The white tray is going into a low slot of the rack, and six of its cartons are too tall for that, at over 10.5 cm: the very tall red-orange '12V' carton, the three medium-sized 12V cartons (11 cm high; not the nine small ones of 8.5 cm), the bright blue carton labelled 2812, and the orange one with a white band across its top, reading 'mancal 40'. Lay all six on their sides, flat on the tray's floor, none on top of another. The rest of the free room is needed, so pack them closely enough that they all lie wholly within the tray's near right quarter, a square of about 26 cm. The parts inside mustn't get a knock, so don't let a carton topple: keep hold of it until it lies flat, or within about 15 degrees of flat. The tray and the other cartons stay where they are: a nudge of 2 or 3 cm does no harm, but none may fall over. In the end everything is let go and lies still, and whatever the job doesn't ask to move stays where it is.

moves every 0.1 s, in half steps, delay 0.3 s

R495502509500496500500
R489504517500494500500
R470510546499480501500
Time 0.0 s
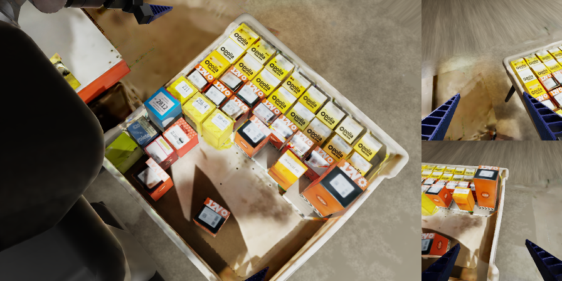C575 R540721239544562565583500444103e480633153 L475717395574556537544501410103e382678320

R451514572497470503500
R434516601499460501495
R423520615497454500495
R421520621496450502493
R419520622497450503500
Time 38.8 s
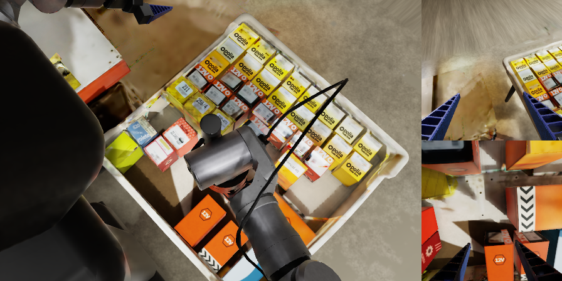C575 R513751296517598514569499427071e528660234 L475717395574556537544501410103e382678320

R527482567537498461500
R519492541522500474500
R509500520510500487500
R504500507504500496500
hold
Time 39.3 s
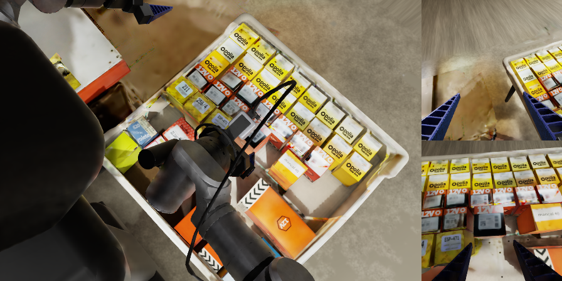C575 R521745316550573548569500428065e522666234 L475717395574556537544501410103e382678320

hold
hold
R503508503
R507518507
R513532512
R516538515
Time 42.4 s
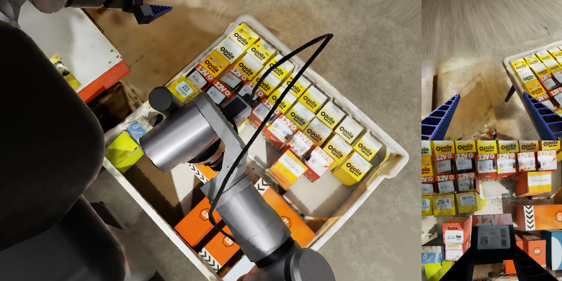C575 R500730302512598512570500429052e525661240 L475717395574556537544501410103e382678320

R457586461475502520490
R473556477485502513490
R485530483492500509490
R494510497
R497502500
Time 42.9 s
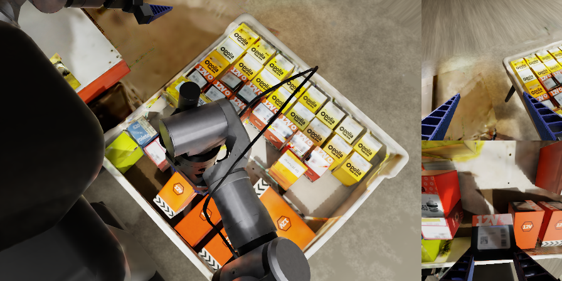C575 R487751291489599489570500428052e519665243 L475717395574556537544501410103e382678320

hold
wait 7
R500504500
R500510500
R501524501
R503534500
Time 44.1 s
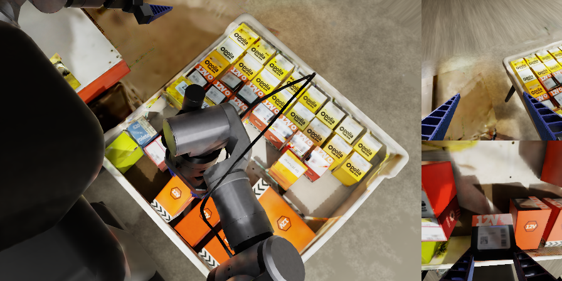C575 R486752291487598488570501429052e517666244 L475717395574556537544501410103e382678320

R511538505501502496490
R519536515503502494490
R516540512506500494490
R509544503506500494490
R494546486501500496490
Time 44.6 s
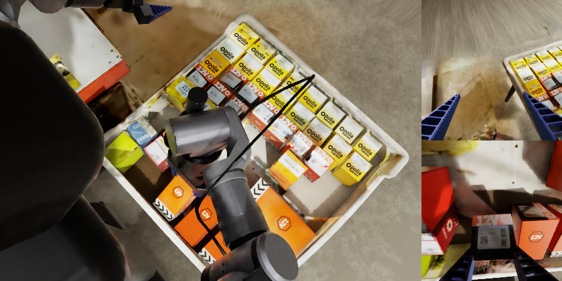C575 R489759293489599490570501428052e514667245 L475717395574556537544501410103e382678320

R485546478501500496490
R487532479
R490520485e503500497
R497510494500500497514e506496503
R504504496500500497512
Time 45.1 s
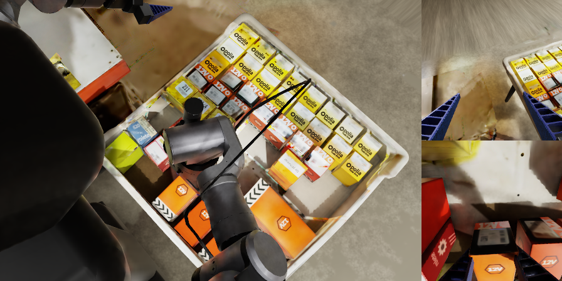C575 R488768293493600494570501428053e512669245 L475717395574556537544501410103e382678320

R504502496501500499510
R503502497
R501502496
R501502496
hold
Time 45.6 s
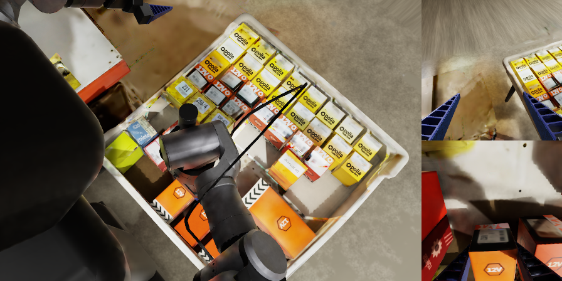C575 R487769292493600495569501428063e512669244 L475717395574556537544501410103e382678320

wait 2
R501494499
R501484499
R504456501500496500507
R510430504501492499507
R536418512507476496507
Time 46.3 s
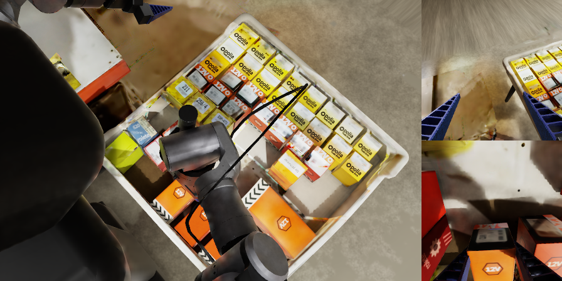C575 R487768291494600494569500428063e514668243 L475717395574556537544501410103e382678320

R557416513511460494500
R587426514515446490500
R601438516518436490500
R608452514521432492500
R605462515521432495500
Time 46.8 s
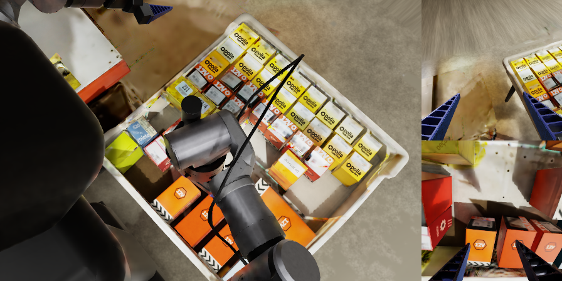C575 R500750292499600499587500450072e525660239 L475717395574556537544501410103e382678320

R606472513521434498500
R606478513523434499500
R609490510521438501500e522470451
R570496508513464501500e508490474
R565502507511470503500
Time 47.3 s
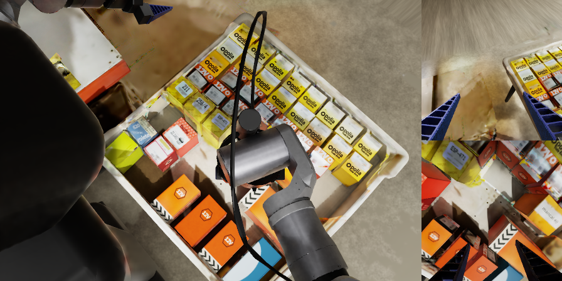C575 R527741295497598518599501513072e538648229 L475717395574556537544501410103e382678320

R547500509510472504500
R568504504510472501500
R570506511513458507500
R562506507510472504500
R540502508506486503500
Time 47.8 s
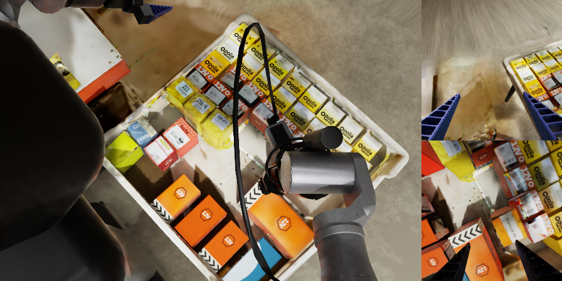C575 R542742296486596526588501547072e540644223 L475717395574556537544501410103e382678320

R513502504
R504498504
R499498504
R497498506
R497498506
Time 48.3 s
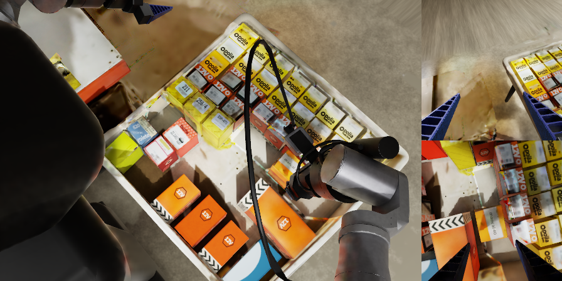C575 R551743297480594527580500559072e540645226 L475717395574556537544501410103e382678320

R497498506
R499498504
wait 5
R500510503
R499522504
R496544507
R493562507
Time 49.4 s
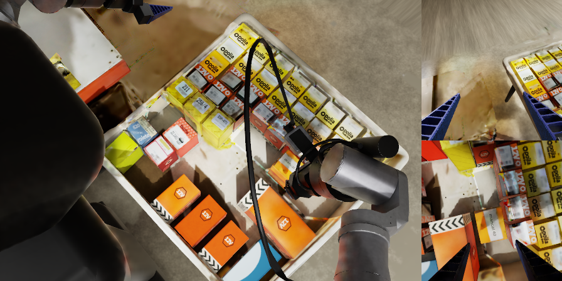C575 R550743298479594527580500560072e539646227 L475717395574556537544501410103e382678320

R494552503
R499532499
R501514499500502500460
R500506497500500500460
R503502497499500499460
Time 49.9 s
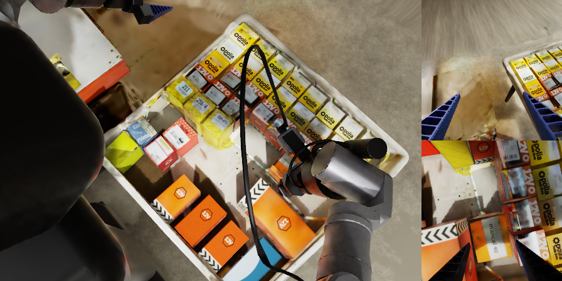C575 R549753300480594528580500559072e536651232 L475717395574556537544501410103e382678320

R501504496499500499460
R501504496500500500460
R501502496500500500460
R501502496500500500460
R501502496
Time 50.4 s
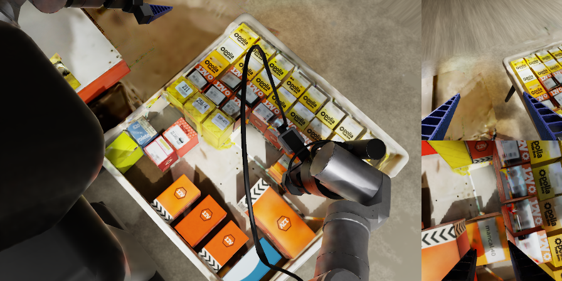C575 R549754300479594528581500559047e535651233 L475717395574556537544501410103e382678320

R501504496
R500502497
R500494497
R500486497
R494452500
R486420506
R466398509500506497490
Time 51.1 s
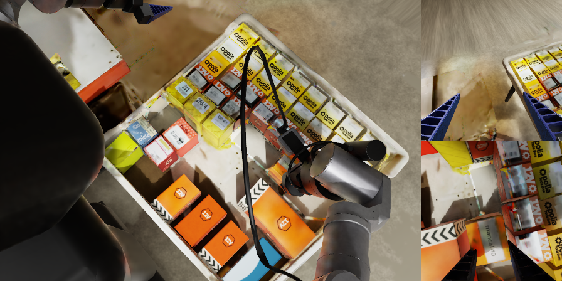C575 R549753299480594527581501559047e537649231 L475717395574556537544501410103e382678320

R445390508496512496490
R434406509490526493490
R438426507487542490490
R441450504481552491490
R449466504477556492490
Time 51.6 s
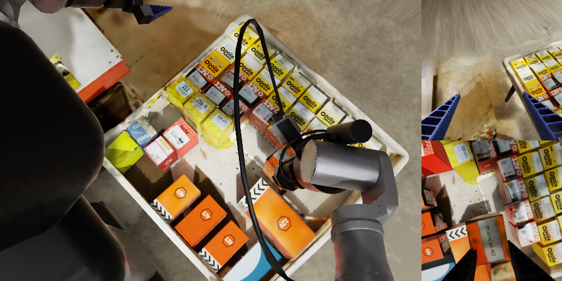C575 R541731299486596525589501546047e542640226 L475717395574556537544501410103e382678320

R451482505476558496490e482520565
R455492504476562499490e475526567
R455504504475564503490
R458512504473564505490
R458526504476564508490
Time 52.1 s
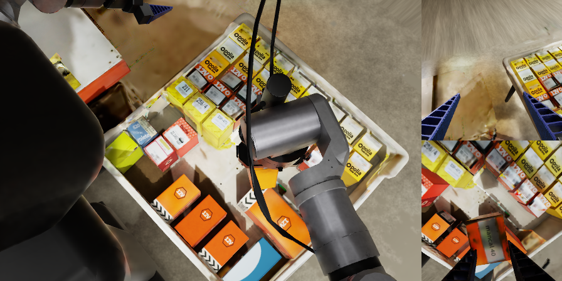C575 R527725298500600506600500492047e540639236 L475717395574556537544501410103e382678320

R459536502478564512490
R465552499480556512490
R469564501483548512490
R480570500492530509490
R492572500496516504490
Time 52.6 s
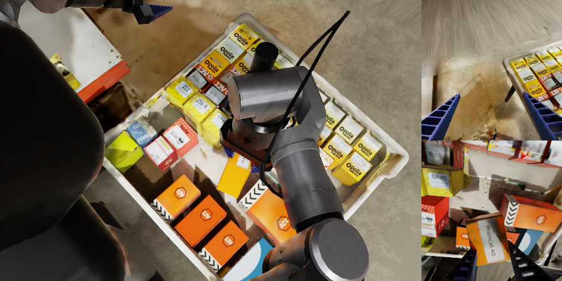C575 R516733298490599487580500440047e532646249 L475717395574556537544501410103e382678320

R499550499497506500490
R497526500
R500508503
hold
hold
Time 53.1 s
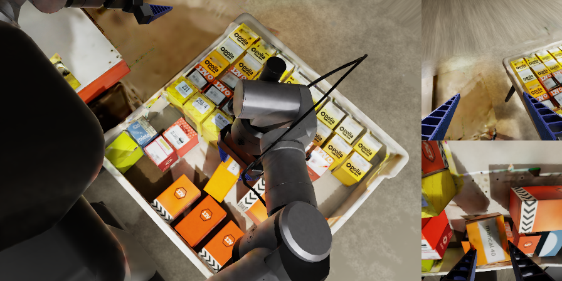C575 R514747298484597484570500429047e524652254 L475717395574556537544501410103e382678320

hold
R499504501
R499508501
R503520503
R506532503501502499490
R517530514506502494490
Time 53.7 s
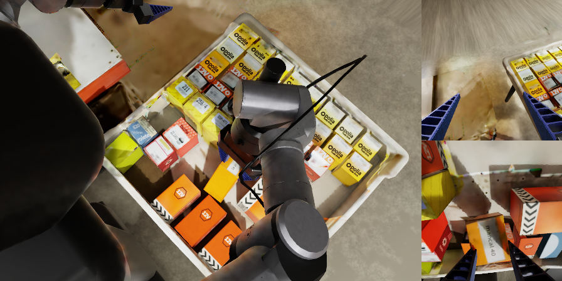C575 R513748298484597484570500429047e523653255 L475717395574556537544501410103e382678320

R526522522508500491490
R536524529511500488490
R539526526510500487490
R537530522510502487490
R534532519510502487490
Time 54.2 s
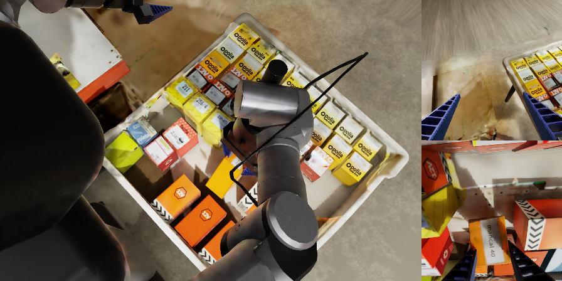C575 R518754304489599491570501429047e520654257 L475717395574556537544501410103e382678320

R517538505510500487490
R501544493511500486490
R482546475510500490490
R471546467507498493490
R475532474
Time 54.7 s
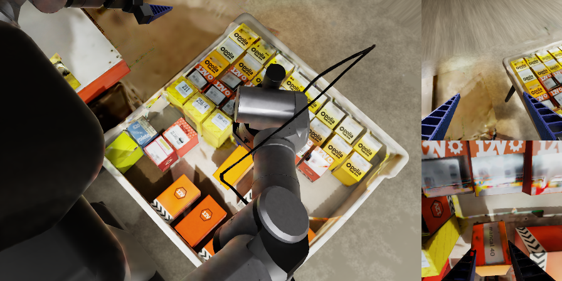C575 R525761311502600503569500428047e518656257 L475717395574556537544501410103e382678320

R483518483501498499490
R496506493501500499514
R496504496500500500509
R499502499500500500507
R501502496
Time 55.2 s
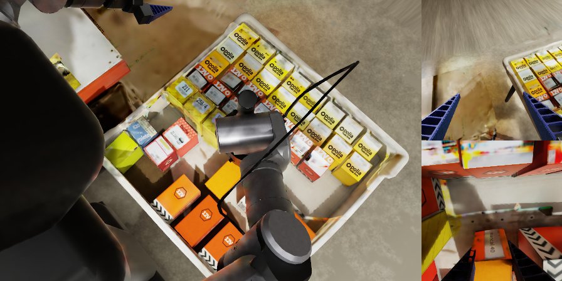C575 R521767306506600506570500428048e520660250 L475717395574556537544501410103e382678320

R501502496
R501502496
R503500497
hold
hold
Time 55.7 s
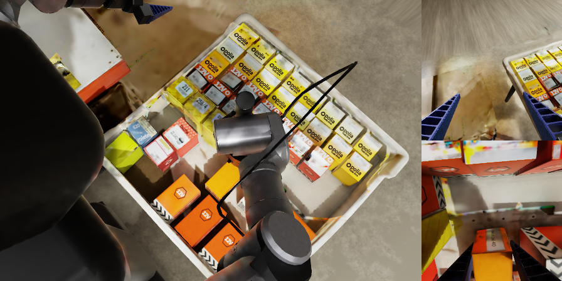C575 R521767306506600507570501428055e521660250 L475717395574556537544501410103e382678320

hold
R501492499
R501484499
R490460499499490501511
R479440502499480501511
R453434503497458503516
R432440499496440507511
R421460496494430506516
R419476495493426504510
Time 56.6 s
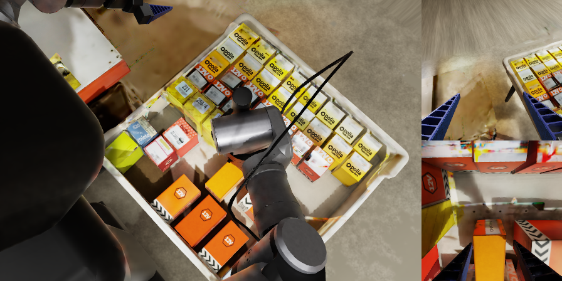C575 R517758304505600504580499440069e524657249 L475717395574556537544501410103e382678320

R412498494492424503515
R416510495492426503510
R428522492492434500512
R440528493493444499508e453522529
R462522497496464499506e465520516
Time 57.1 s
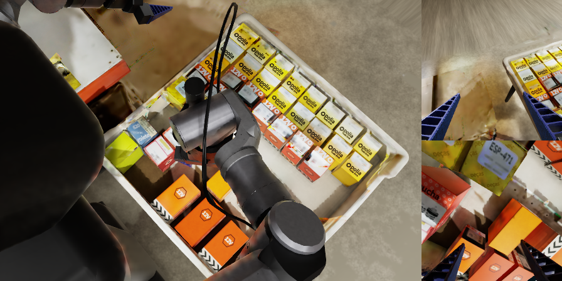C575 R497754301500600498600500502093e522655254 L475717395574556537544501410103e382678320

R474514498497484500500
R492504503500494500500
R492500503
R496498504
R496498504
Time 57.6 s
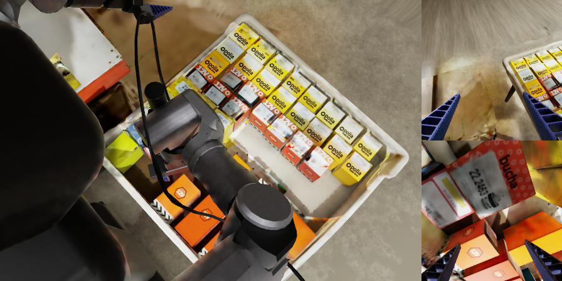C575 R489758300502600494595500530101e515658258 L475717395574556537544501410103e382678320

R496498504
R496498504
R496498504
R497498503
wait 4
R500510500
R500520500499500499500
R501544496496500499500
R503560497496498499500
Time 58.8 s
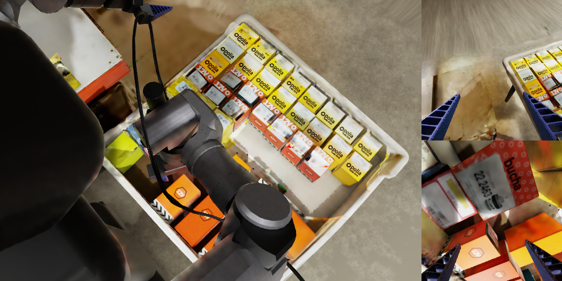C575 R488759300501600495595500530101e514658259 L475717395574556537544501410103e382678320

R512548490494488497500
R519528485493478496500
R524510484491470495500
R525502482491464495500
R528500480491462495500
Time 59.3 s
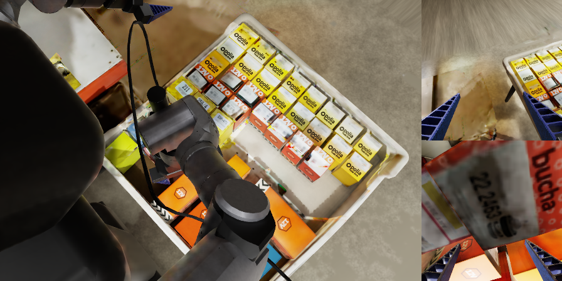C575 R490769299503600491592500540101e508661261 L475717395574556537544501410103e382678320

R525500477491462495500
R529500472494466494500
R532500472497472494500
R533500468496484496500e523506475
R532500467496494496500e521508473
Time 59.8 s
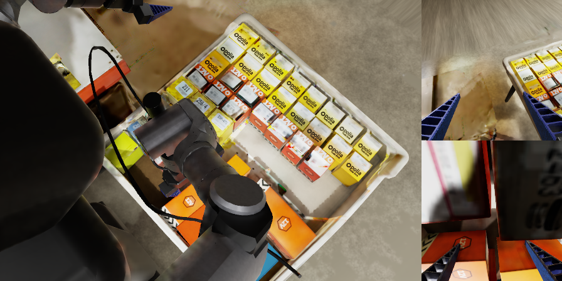C575 R494769296510599488574501567102e509660261 L475717395574556537544501410103e382678320

R533502462
R535502464496500496500
R539502462494500494500
R537502461494500494500
R532502467496500496500
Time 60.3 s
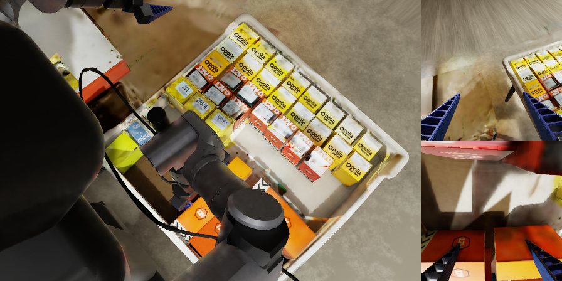C575 R501768290512599488569500573102e515660256 L475717395574556537544501410103e382678320

R526502470496500496500
R522502477496500496500
R519502480496502496500
R518502481496502496500
R517502483496502496500
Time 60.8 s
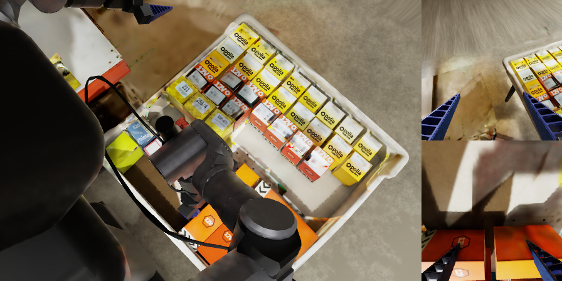C575 R504768286513598488568500573102e519659253 L475717395574556537544501410103e382678320

R518502484496502496500
R518502484496502496500
R517502483496502496500
R517502483496502496500
R510502490497502497500
R504500496500502500500
R492474509504502504500
R481448520509500508500
R485406519507500507500
R490378510504500507500
R502366504510498510500
R506368497514498514500e565446443
